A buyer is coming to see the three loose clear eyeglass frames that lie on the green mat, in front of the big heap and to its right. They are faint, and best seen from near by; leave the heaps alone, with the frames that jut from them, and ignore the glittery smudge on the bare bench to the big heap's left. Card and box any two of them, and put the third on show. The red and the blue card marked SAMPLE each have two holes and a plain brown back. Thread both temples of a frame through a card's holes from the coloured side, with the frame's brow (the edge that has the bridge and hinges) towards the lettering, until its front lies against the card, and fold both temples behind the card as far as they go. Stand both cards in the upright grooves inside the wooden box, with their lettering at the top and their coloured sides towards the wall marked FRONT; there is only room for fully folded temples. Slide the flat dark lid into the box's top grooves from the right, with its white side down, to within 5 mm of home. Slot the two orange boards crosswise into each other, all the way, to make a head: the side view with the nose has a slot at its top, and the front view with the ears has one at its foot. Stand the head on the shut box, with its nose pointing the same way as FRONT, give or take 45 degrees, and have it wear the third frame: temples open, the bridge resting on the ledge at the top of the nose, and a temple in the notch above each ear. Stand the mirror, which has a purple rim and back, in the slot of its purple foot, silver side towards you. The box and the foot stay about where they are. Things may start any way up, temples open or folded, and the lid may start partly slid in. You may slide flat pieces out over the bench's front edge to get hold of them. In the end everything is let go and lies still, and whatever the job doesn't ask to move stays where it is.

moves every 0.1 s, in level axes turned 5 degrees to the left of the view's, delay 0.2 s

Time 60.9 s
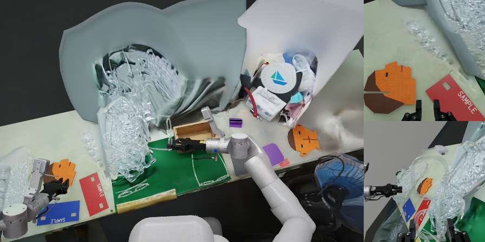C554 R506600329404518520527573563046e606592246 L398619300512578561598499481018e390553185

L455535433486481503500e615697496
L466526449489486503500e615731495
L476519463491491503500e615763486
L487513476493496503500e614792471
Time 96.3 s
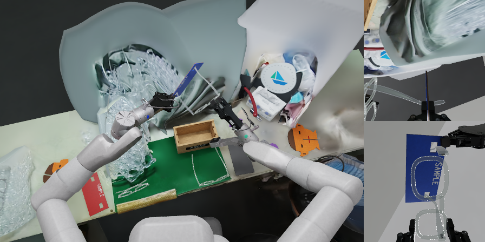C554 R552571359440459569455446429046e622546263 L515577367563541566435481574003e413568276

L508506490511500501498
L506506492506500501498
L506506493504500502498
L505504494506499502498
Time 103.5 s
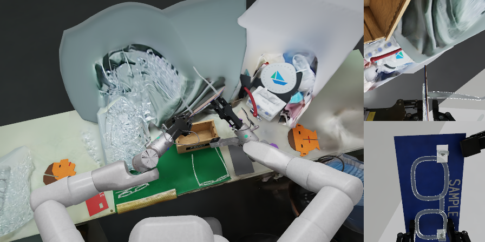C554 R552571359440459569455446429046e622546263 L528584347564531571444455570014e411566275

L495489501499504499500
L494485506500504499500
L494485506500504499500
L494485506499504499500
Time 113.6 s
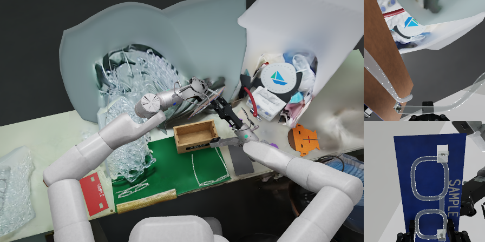C554 R552571359440459569455446429046e622546263 L548562366585531544468463587000e430548288

L494511496
L495510497
L496508497
L497506497
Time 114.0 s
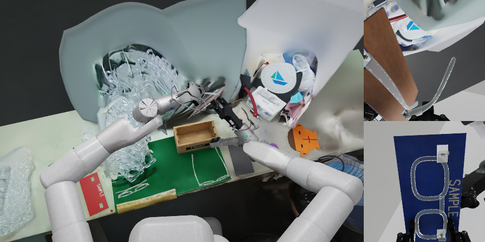C554 R552571359440459569455446429046e622546263 L546565364585531544468463587000e428550287

L497505497
L498505497
L498506497
L498506497
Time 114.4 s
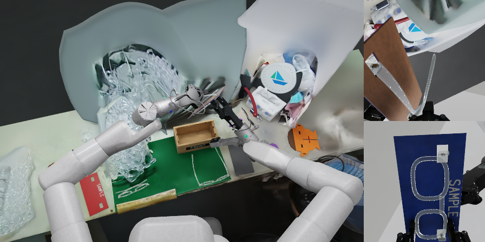C554 R552571359440459569455446429046e622546263 L546568363585531544468463587000e426551287

L498505498
L499504498
L499503498
L498504498
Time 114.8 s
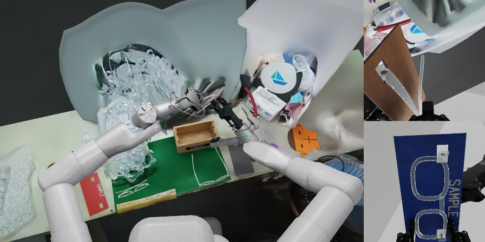C554 R552571359440459569455446429046e622546263 L545570362585531544468463587000e425552286

L498504498
L498503498
L500503498
L501503497
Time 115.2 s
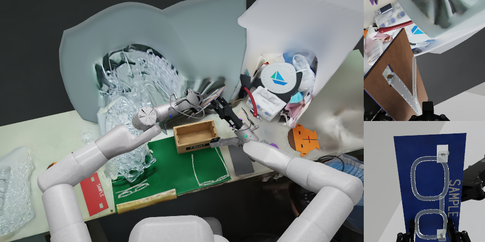C554 R552571359440459569455446429046e622546263 L545571361585531544468463587000e425553286

L501504496
L502504495
L502505494
L503505494
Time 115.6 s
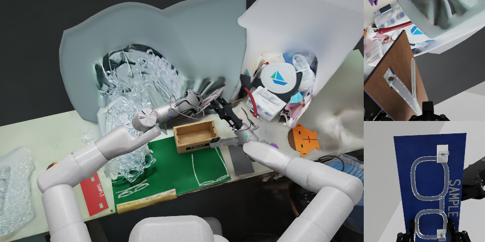C554 R552571359440459569455446429046e622546263 L545572361584530545467463587000e424553286

L503504494
L503503494
L503503495
L503503495
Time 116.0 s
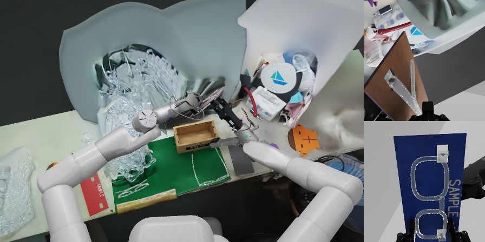C554 R552572359440459569456446429046e622546263 L545572361584530545467463587000e424554285

L503503495
L503502495
L503502495
L503501496
L503501496
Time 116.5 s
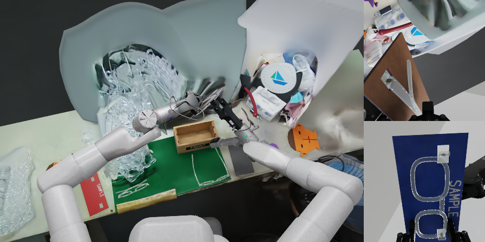C554 R552572359440459569456446429046e622546263 L545572360584530545467463587000e424554285

L503501496
L503501496
L503501496
L502500496
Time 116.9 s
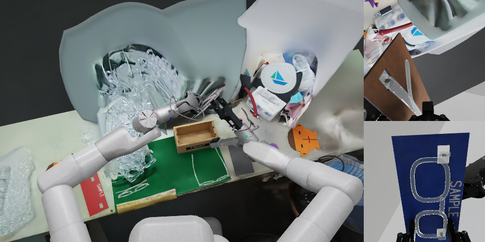C554 R552572359440459569456446429046e622546263 L545573360584530545467463587000e424554285

L502500496
L502500497
L502500497
L502499497
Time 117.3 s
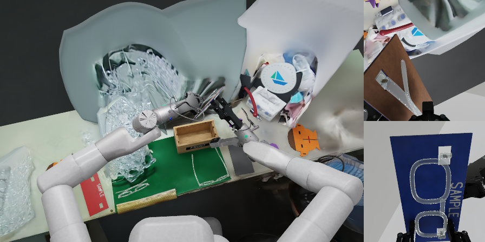C554 R552571359440459569456446429046e622546263 L545573360584531545467463587000e424554285

L502499497
L502499497
L502499497
L502499497
L502499497
L499495496
L495490494
L493486493
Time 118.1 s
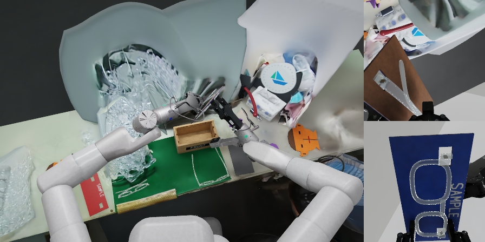C554 R552571359440459568456446428046e622546263 L544573360584531545467463587000e423554285

L493483493
L493483495
R499501498 L491488504
R499501498 L494492506
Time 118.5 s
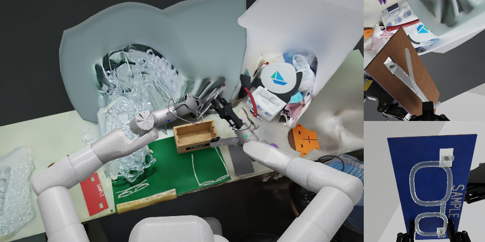C554 R552571359440459569455446429046e622546263 L543570355585531542470464588000e421552284

L496495506
L495495507
L495495507
L496496506
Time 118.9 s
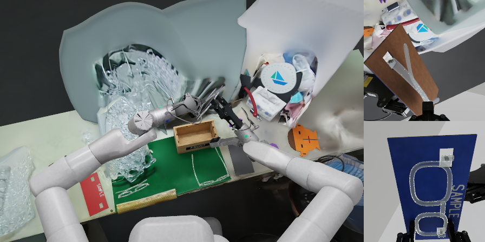C554 R552571359440459569455446429046e622546263 L542569355585531542469464588000e420552284

L498498504
L499499502
hold
hold
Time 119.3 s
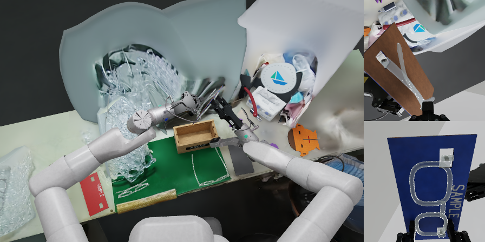C554 R552571359440459569455446429046e622546263 L541568357585531544468463587000e419552284

hold
R506504509496504504490
R513507518491509508490
R507506512494506506490
R504505509495505505490
R507507512494507506490
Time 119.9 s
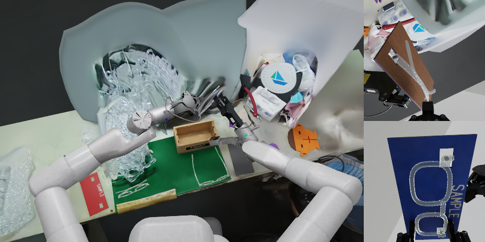C554 R555573363449460576454438436046e621547263 L541568357585531544468463587000e419552284

R506506512494506506490
R502504507497503503490
R502503505497502503490
R504503507497503503490
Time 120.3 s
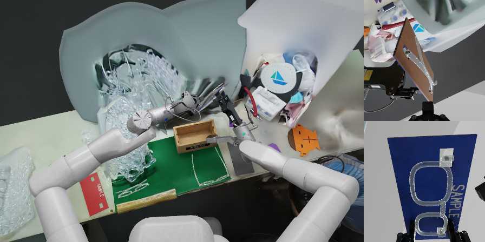C554 R559575368458463583454430445046e621549264 L541568357585531544468463587000e419552284

R503503507497503503490
R503503506497503503490
R504503506497504503490
R503503506497503503490
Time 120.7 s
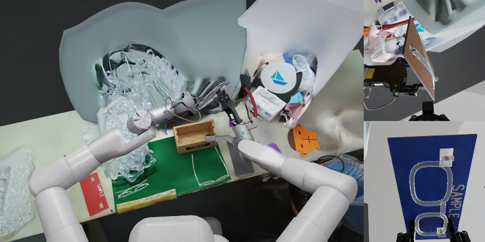C554 R560576370463464586454427450046e620549264 L541568357585531544468463587000e419552284

R501502505497502503490
R500502503
hold
hold
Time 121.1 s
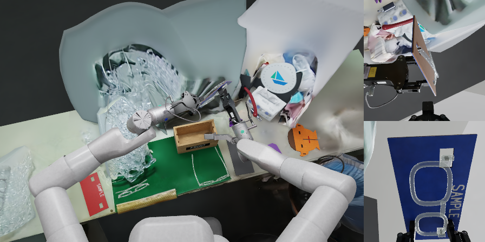C554 R562577372467466588455424454046e620550264 L541568357585531544468463587000e420552284

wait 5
L503501502499499498514
L505502504498499496514
L507504504498499496512
L507505504498498496500
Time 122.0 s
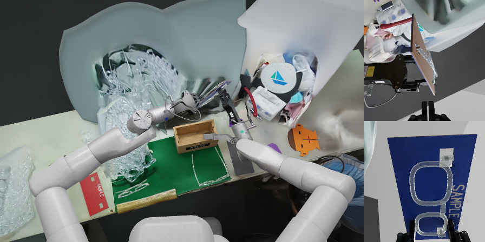C554 R561577372467466588455423454046e620550264 L542567358585528545466465587013e420553284

L507504503498499496500
L506504502498499497500
L504503502
L505503501499499498506
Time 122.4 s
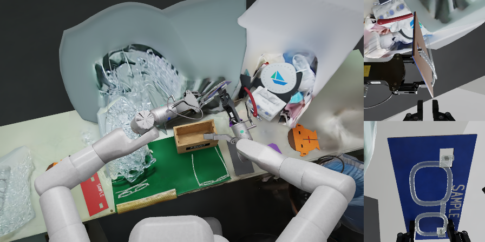C554 R561577372467466588455423454046e620550264 L544568360585526546462468587014e422555285

L505503502499499497506
L505503501498499497500
L504503502498499497500
L504503502
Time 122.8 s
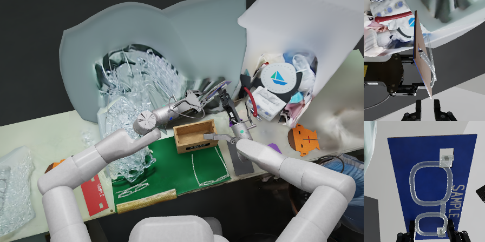C554 R561577372467466588455423454046e620550264 L546569360585523547460471587020e424556285

L504504502499499498500
L505503502499499497500
L505503502498500497500
L504503502498499497500
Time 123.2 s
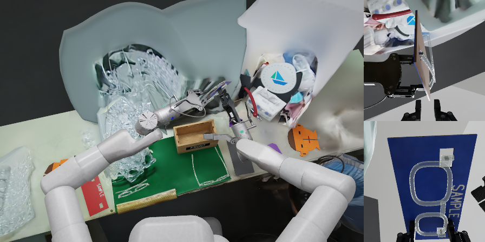C554 R561577372467466588455423454046e620550264 L547569361585521548458472586020e425558285

L504503502
L505503501499500498500
L503502500
L502502499
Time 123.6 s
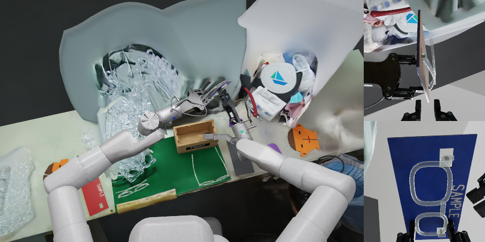C554 R561577372467466588455423454046e620550264 L548570362585519549456475586020e426559285

L501502499
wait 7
L501503501500499500500
L501505502499497499500
L502507501499497499500
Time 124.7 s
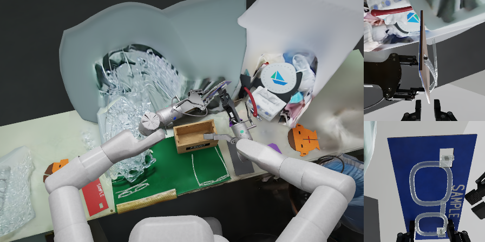C554 R561577372467466588455423454046e620550264 L548570362585519549456475586020e427560285

L502507500
L502506500500499499500
L501506501500498499500
L501506501
